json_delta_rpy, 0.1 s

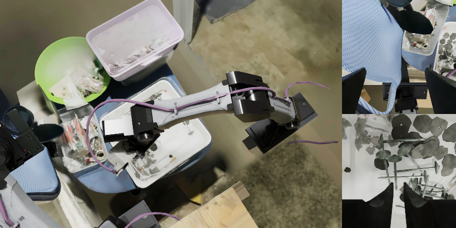R 191 87 56, -5 19 -98, 96 28 1, 14. L 277 354 316, 46 -1 -89, 0 -100 1, 87. Camera 15 117 1022, 20 -13 -97, -56 -83 0

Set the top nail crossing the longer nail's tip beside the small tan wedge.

{"right": {"position": {"x": -0.2, "y": 0.2, "z": -0.4}}}
